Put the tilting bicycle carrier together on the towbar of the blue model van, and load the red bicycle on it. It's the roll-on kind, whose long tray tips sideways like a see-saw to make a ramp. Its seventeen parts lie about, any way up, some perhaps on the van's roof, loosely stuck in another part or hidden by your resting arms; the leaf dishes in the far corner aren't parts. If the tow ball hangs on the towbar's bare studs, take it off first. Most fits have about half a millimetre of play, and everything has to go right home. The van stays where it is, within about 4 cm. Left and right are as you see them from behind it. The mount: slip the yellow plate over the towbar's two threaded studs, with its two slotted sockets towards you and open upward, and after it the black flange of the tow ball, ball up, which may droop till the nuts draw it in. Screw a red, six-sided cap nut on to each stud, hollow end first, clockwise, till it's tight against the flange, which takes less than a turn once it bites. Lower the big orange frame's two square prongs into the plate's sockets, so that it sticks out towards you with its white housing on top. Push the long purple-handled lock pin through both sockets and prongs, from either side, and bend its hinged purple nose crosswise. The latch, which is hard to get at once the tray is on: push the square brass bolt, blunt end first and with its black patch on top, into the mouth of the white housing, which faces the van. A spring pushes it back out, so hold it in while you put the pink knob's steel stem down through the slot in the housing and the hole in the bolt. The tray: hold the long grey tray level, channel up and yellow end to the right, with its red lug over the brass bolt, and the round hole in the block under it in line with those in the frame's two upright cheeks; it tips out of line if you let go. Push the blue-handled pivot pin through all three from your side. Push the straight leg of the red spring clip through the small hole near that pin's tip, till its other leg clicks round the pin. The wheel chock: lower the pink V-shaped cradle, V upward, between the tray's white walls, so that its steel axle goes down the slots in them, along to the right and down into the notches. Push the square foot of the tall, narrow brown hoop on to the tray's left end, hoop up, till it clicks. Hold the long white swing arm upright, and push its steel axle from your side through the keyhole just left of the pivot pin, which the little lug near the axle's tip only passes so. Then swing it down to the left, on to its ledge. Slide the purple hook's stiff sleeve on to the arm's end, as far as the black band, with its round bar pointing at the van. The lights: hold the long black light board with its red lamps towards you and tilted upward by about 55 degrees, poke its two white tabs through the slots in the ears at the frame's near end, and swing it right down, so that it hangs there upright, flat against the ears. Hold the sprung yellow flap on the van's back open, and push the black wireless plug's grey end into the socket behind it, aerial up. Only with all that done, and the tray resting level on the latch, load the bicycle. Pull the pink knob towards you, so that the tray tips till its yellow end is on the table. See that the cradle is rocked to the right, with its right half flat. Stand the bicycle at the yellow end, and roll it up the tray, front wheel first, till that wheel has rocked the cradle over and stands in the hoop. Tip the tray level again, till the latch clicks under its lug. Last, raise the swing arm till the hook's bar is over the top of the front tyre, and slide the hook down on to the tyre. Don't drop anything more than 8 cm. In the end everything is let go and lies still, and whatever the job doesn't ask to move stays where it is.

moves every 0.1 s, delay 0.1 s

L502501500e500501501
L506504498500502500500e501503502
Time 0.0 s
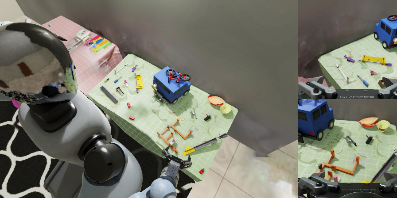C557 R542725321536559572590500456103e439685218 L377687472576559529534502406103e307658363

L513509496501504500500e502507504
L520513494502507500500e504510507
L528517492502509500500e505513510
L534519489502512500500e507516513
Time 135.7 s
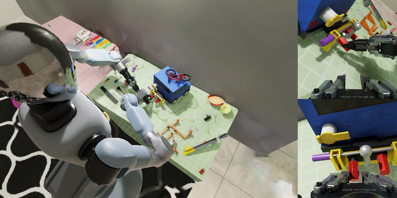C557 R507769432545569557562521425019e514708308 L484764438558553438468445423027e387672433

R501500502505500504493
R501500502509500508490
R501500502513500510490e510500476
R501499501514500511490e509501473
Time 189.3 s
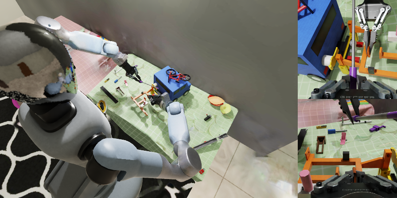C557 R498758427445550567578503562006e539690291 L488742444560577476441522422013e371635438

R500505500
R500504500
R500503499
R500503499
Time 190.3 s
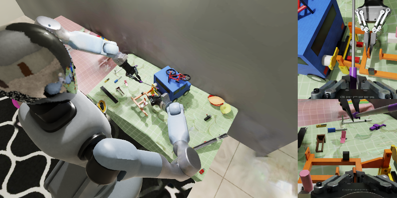C557 R498760427445550567578503562006e538691291 L488742444560577476441522422013e371635438

R500510500
R500509500
R500509500
R500510500
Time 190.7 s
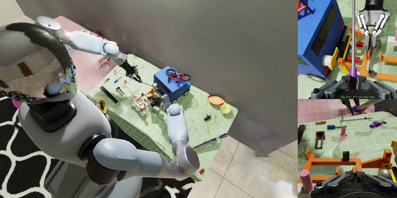C557 R498763427445550567578503562006e537692292 L488742444560577476441522422013e371635438

R500506500
R500505500
R500505500
R500506500
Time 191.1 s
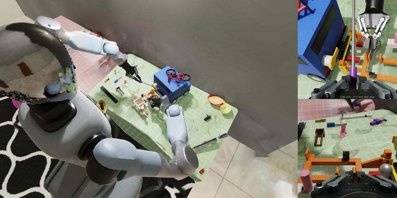C557 R498766427445550567578503562006e536693293 L488742444560577476441522422013e371635438

R500506500
R500506500
R500506500
R500504500
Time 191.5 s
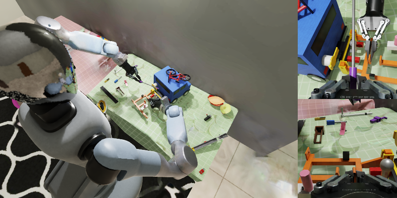C557 R498768427445550567578503562006e536693293 L488742444560577476441522422013e371635438

hold
hold
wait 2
R500501500500501500514
R500501500500501500508
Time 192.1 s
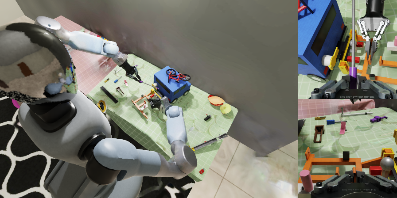C557 R498768427446550567579503562007e536693293 L488742444560577476441522422013e371635438

R500500499500500500505
hold
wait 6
R504496496 L493498514506501500490
R508493491 L486496527511501499490
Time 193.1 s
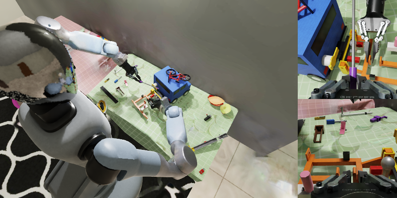C557 R499768426446550567579503562013e536693292 L487742446559578478440524424013e370634438

R508493491 L485494528510500498490
R506492492 L487503526509501498490
R505492491 L489510529511502498490
R507492491 L488514531511500499490
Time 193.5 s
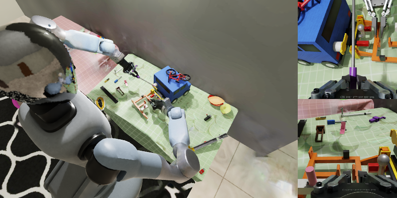C557 R502765422446550567579502562013e538691288 L483743458561578489440538430013e367634437

R512486490498501498500 L488517530510500499490
R517479488495503496500 L489519530510501499490
R518474491495503496500 L489520529510501500490
R516475491495503496500 L491522527510501499490e502513501
